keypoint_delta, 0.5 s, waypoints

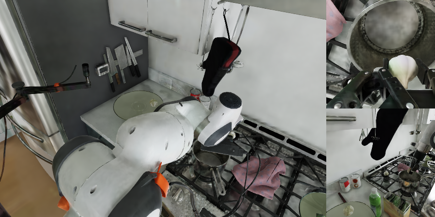R 230 700 613, 6 95 32, -98 -1 21, 43. Camera 892, 1 63 78, 100 -2 0

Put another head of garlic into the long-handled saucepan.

R510573521460500505538501487
